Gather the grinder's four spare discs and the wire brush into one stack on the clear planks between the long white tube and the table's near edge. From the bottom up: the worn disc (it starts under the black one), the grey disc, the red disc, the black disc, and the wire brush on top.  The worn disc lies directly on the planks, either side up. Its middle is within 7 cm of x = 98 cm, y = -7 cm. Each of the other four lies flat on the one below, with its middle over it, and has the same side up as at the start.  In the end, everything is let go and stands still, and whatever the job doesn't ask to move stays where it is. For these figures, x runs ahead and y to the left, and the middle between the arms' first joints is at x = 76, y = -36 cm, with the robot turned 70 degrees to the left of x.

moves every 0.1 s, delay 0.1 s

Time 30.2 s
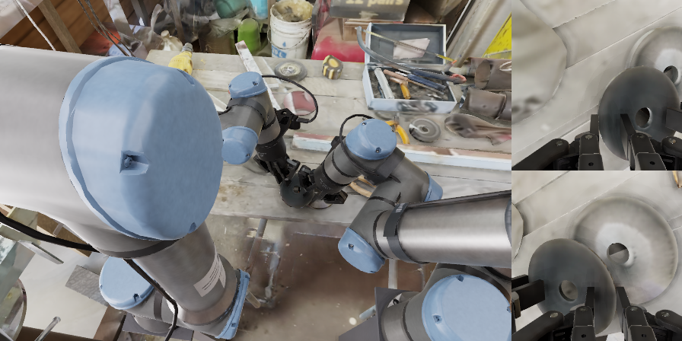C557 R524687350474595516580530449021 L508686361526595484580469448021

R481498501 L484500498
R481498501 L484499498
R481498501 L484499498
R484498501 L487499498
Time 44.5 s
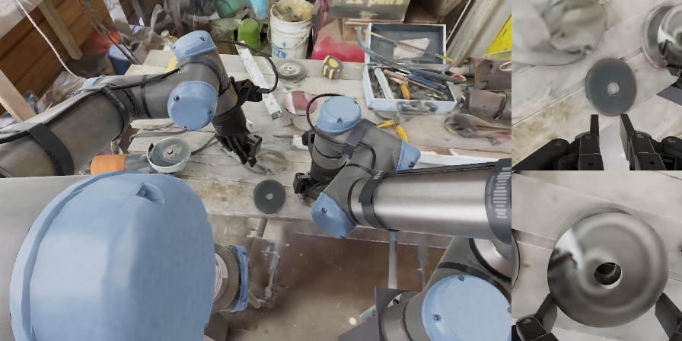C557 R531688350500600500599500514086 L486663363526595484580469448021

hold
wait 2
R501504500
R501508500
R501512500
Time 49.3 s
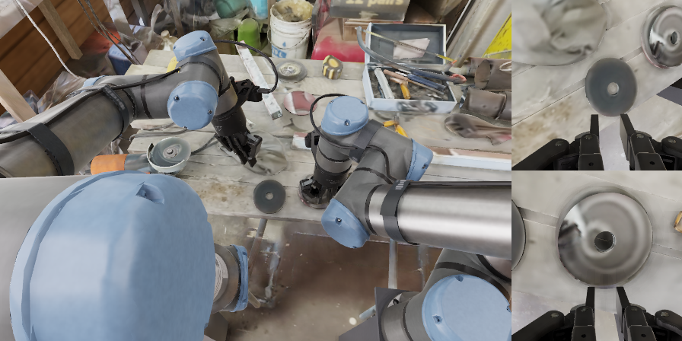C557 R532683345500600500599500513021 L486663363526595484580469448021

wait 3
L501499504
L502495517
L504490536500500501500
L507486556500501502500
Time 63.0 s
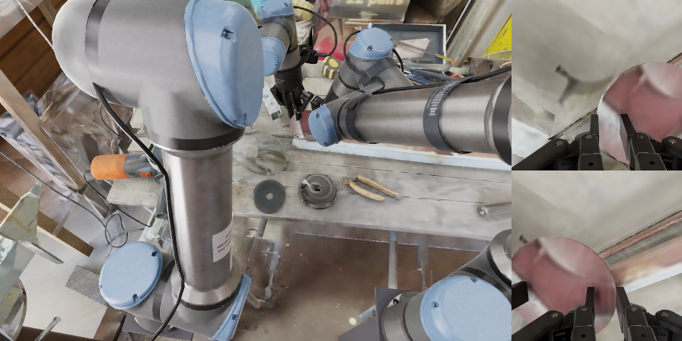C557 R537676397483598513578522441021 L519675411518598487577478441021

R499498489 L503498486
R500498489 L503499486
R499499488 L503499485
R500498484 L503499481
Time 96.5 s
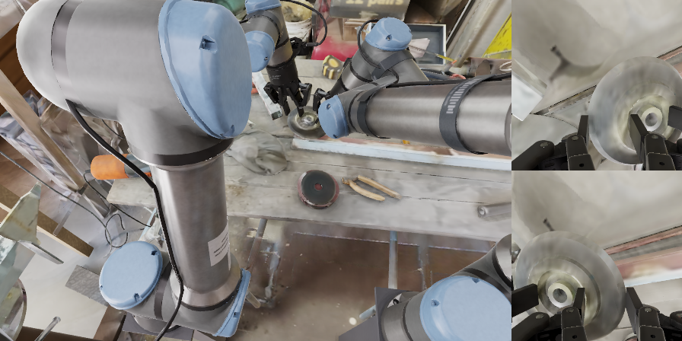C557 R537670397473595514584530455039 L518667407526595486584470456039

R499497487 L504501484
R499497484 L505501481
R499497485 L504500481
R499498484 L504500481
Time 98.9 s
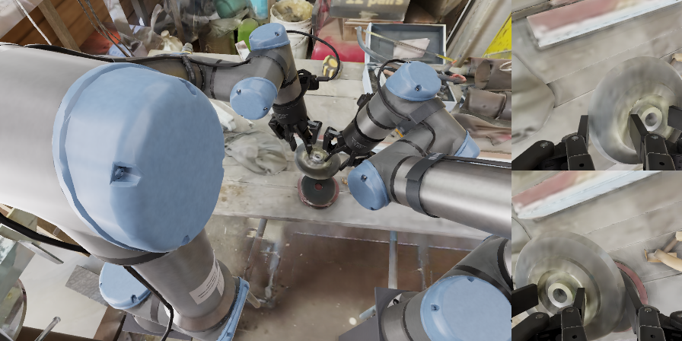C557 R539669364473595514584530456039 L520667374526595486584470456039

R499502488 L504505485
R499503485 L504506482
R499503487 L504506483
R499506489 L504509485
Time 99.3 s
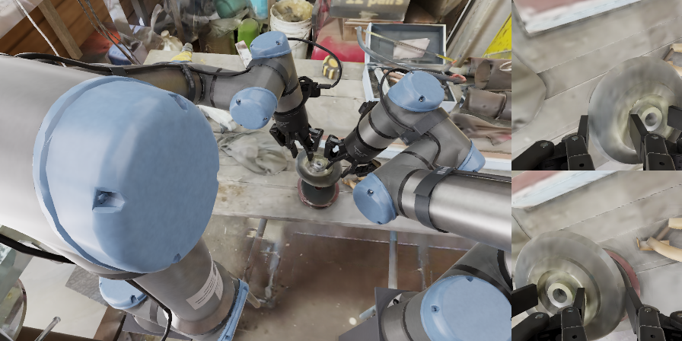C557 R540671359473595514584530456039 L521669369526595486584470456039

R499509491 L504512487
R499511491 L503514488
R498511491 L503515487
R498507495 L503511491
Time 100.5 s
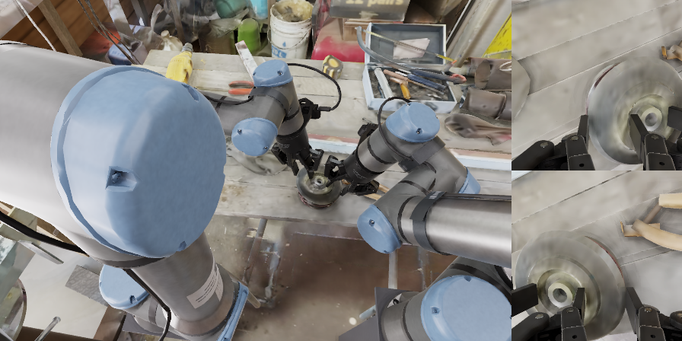C557 R540682353473595514584530456039 L521680363527595486584470455039

R498502501 L502505497
R498502501 L502505497
R498501501 L502505497
R500500500 L500503498
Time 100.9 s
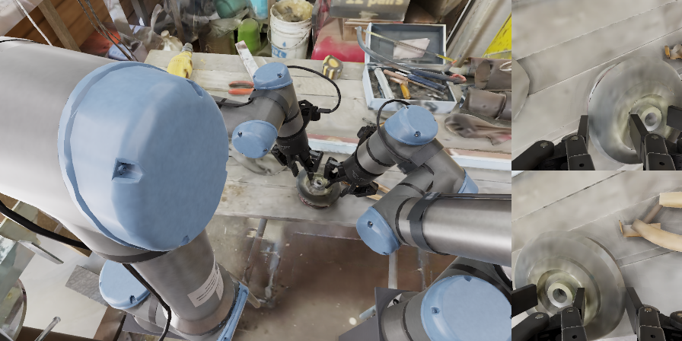C557 R540683353473595514584530456039 L521681363527595486584470456039

R501499499 L499503499
R503497498 L497501499
R504497498 L496499501
R506490497 L495492501
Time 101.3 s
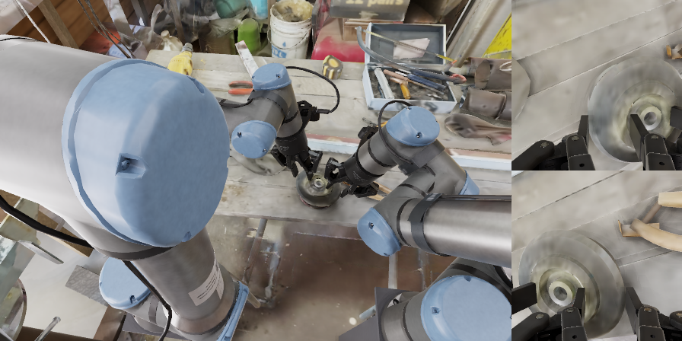C557 R541683352473595514584531456039 L521682363527595486584470455039

R505485497 L495486502
R503486498 L497488501
R501494500 L499495500
hold
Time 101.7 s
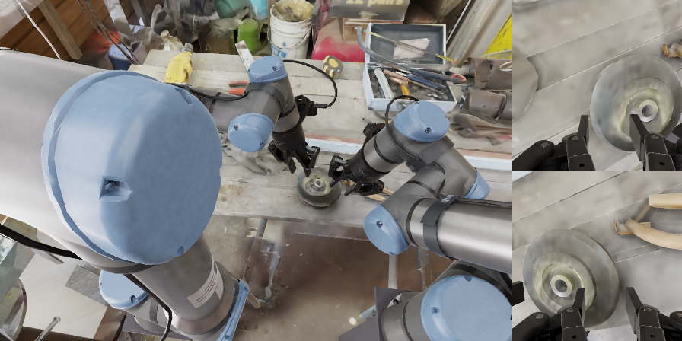C557 R543679351473595514584531456039 L519678364527595486584469456039

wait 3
R504484498 L496485502
R508469496 L491469504
R514450493500500500540 L486450509500499499540
R516445492500500500540 L483445509500499499540
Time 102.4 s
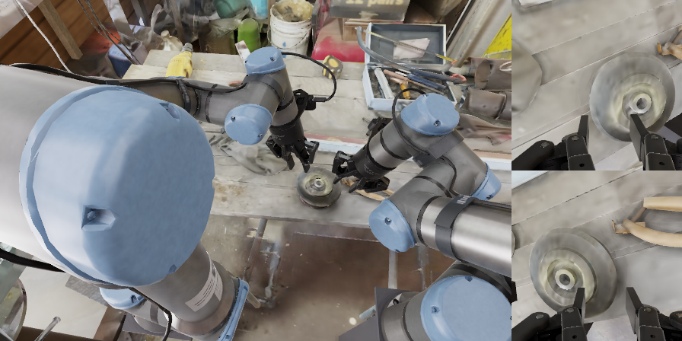C557 R545672350473595514584531456039 L517671364527595485584469456039

R518440491500500500540 L482441511501499500540
R519442490500500500536 L481441510501500500535
R512463493500500500524 L487463508501500500523
R506484497500500500511 L494483504500500500510
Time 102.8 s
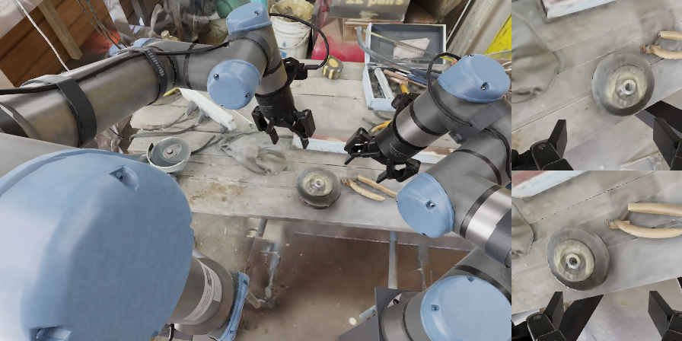C557 R551652347473595514584531456082 L511651368527595486584469456082

hold
hold
hold
hold
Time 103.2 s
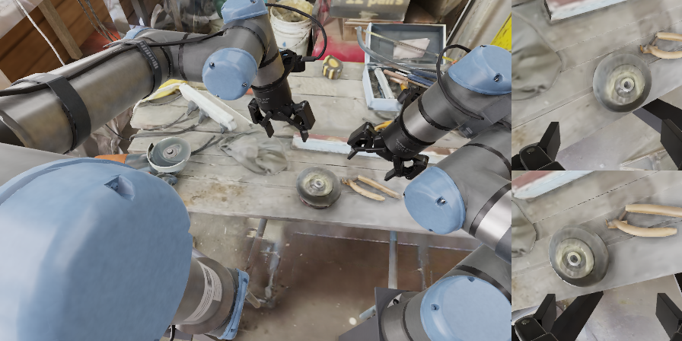C557 R551650347473595514584531456087 L511649368527595486585469456087

hold
hold
hold
hold
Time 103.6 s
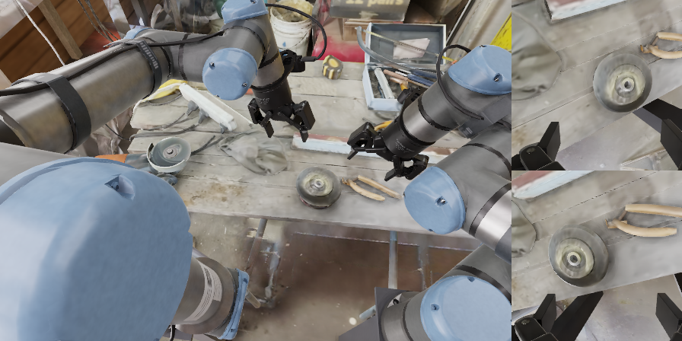C557 R552650347473595514584530456087 L511649368527595486585469456087

hold
hold
hold
hold
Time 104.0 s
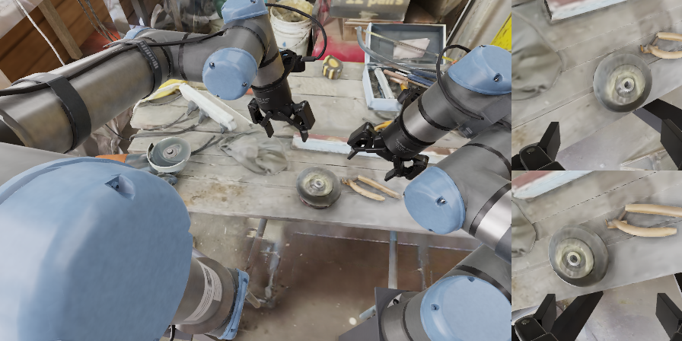C557 R552650347473595514584530456087 L511649368527595486585469456087

hold
hold
hold
hold
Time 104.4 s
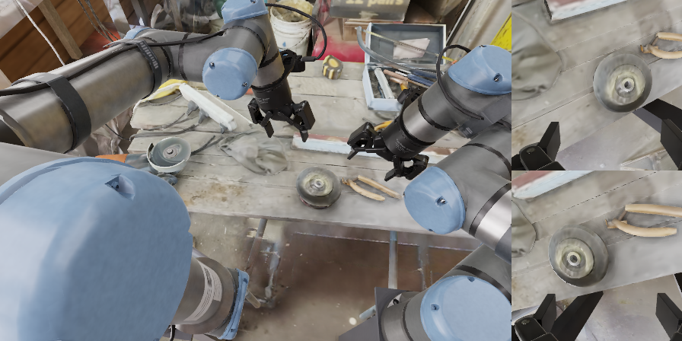C557 R552650347473595514584530456087 L511649368527595486585469456087

done
